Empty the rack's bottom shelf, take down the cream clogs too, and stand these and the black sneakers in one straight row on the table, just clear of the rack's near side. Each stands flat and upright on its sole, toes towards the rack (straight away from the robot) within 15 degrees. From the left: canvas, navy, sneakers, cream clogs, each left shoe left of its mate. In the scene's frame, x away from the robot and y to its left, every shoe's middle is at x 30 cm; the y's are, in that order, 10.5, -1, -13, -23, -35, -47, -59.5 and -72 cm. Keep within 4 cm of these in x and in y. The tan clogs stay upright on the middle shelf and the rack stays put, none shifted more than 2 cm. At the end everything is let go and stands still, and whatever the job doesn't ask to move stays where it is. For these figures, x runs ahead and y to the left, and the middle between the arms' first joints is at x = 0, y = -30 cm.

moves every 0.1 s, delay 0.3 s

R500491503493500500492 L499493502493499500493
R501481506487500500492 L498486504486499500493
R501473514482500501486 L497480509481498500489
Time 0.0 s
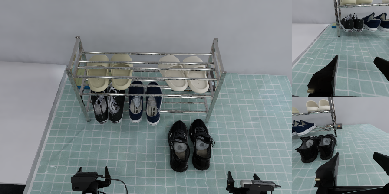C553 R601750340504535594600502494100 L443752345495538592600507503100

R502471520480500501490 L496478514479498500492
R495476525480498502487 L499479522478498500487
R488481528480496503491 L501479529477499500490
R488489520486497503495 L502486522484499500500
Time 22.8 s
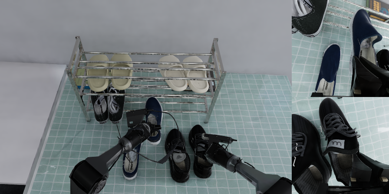C553 R576764361519594529596488476010 L500747389513582556598481505009

R503508493500499499492 L493519460498498503493
R502508494 L492524462497497504493
R502508494 L491528464497496504493
R502508494 L490530466497496504493
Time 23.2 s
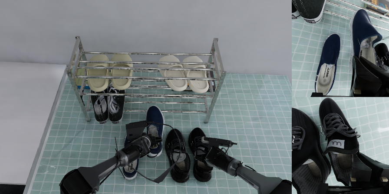C553 R575766357518594529597488477010 L501748375515581557598479504009

R502507495500500498528 L490531471498497505493
R502506495499500498528 L491529478498497504493
R503506495498500498520 L492525484499498504493
R505506495498500497500 L493522488499498504493
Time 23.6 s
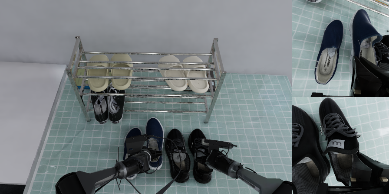C553 R575767356518593531597489477013 L501756362514583555598480506009

R506506495498500497500 L493519491499498505493
R506506495498500497500 L492519494499499505493
R505505496498500497500 L491519497499499506493
R504504497 L490519498500499506493
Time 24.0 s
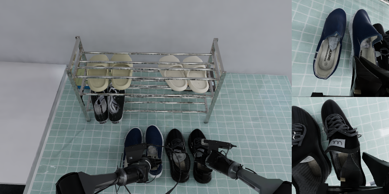C553 R574767356517593532597490478036 L501761357514583554597478508009

R503503498 L490518499500499507493
R502503498 L490518499500499507493
R501502499 L490518499499499507493
L489516499499499506493
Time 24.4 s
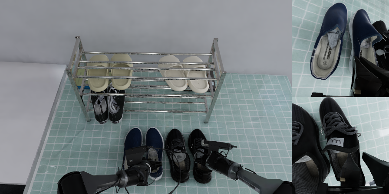C553 R575767356518593531597489478036 L501765355515583554597478508009

L489513499499499506527
L489511500500498507527
L487510501500498508519
L487510500499498508500
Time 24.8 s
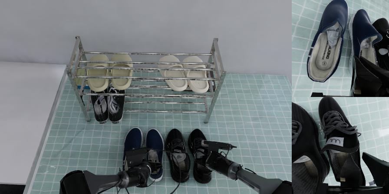C553 R575768356518593531597488478036 L502767355516583554597477507012

L486511500499498508500
L486510500499498507500
L489508500499498506500
L492506499499499504500
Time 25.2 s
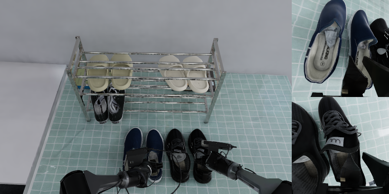C553 R575768356518593531597488478036 L503767355516582555597477506034

L494504499
L497502499
L499501499
hold
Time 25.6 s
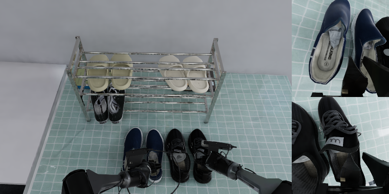C553 R576768355519593531597488478036 L500769355511583554598481508034

hold
R498487500 L498489498
R496474499 L496477497
R494454502 L496457499
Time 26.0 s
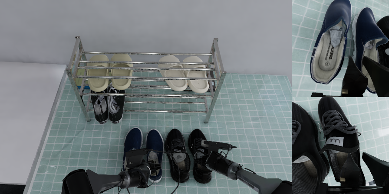C553 R576768355519593531597488478036 L500769355511583554598482508034

R492440504502500501500 L497442502
R487447512506498500512 L490450512502500500500
R482459520510496499512 L481463520502499502500
R479469526512495498507 L476474526503499503500
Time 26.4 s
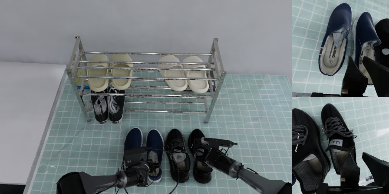C553 R575759356521593531596486477036 L498762354509584553598484508034

R485480521509497498500 L484481519503500501500
R485483523510497498512 L483483520503500501500
R482482527512497498511 L479484524503499502500
R478479532515496498506 L475483530504499503500
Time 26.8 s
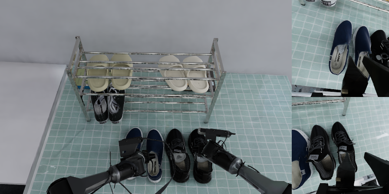C553 R569746363520589540597487480047 L491752360505584554599488510034

R476478534516495499540 L473483532504499503500
R475477535517495501540 L473483532504499503500
R474477535517494502527 L474484532504500503500
R473477535517494502508 L476485533504500503500
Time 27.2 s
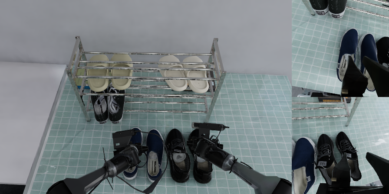C553 R564741371523583551597484482065 L482749368498583555599494512034

R473477534517493503500 L476486534504500503500
R473477534517493503500 L476486535504500503500
R473477534516493504500 L475486535504500504500
R473476535516493505500 L475486536504500504500
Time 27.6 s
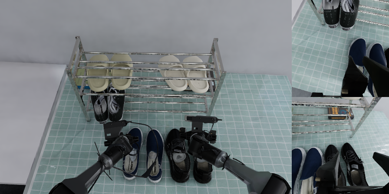C553 R557735382520572566598487485099 L471746377491582556599500515034

R474477535516493505500 L475485536504500504500
R476478537516493505500 L475485535503500505500
R479480540516494505500 L474485535503500505500
R481480543516494504500 L474485535503500505500
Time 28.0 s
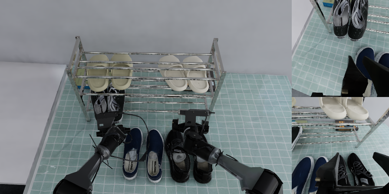C553 R548729393513561578599491490099 L460743387485581556598506518034

R487484530512496504500 L483488525503500503500
R490487530511497503500 L485489523503500503500
R492488530510498503500 L484489523503500502500
R492489531510498503500 L484489523502500503500
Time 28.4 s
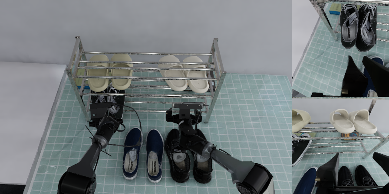C553 R541724405506547588600495495099 L450740397478580556597513519034

R493490527509497502500 L485489521502500503500
R495490522507498502500 L489490517
R496491518506498502500 L492491514502500501500
R498492515505499502500 L493492512
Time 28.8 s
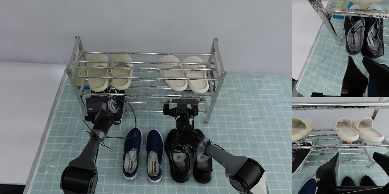C553 R539723414504539592600497497099 L445739403475579555597517520034

R499493513504499502500 L495492510502499501500
R499493512504499501500 L495492510
R499493512504499501500 L495492509
R499493512503499501500 L494492510503500501500
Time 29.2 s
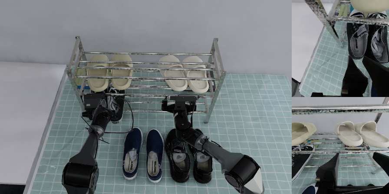C553 R537722420502534594600498499099 L441738406473579555596519520034

R500493511503499502500 L495492509
R500493507 L498493508
R500493504 L500492506
R500493503 L501493506
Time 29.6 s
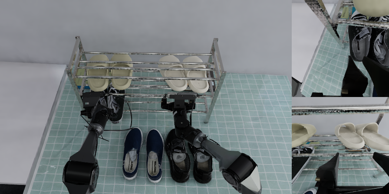C553 R536722423502531595600498499099 L439738408472579554596520521034

R501493503 L501492505
R501494502 L501492505
R501495502 L501494505
R500495501 L501495504
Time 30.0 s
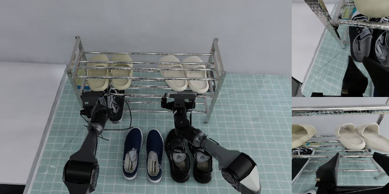C553 R536722424501530595600498499099 L439738408472579554596520521034

R500496500 L501497503
R501498500 L501498502
hold
hold
